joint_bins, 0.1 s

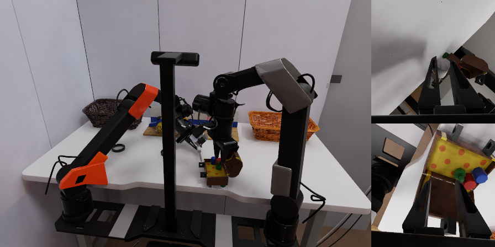R joints 62 94 -73 67 -2 -59, 112 -137 103, 2 1 -100, 86 50 2, 31. L joints -36 141 -116 54 -52 -39, 297 -51 33, -41 -71 -58, 17 -68 71, 15. Camera -556 -117 520, 90 13 -41, 14 -99 1

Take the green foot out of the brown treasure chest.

134 133 124 133 118 127 84 128 128 128 128 128 128 0
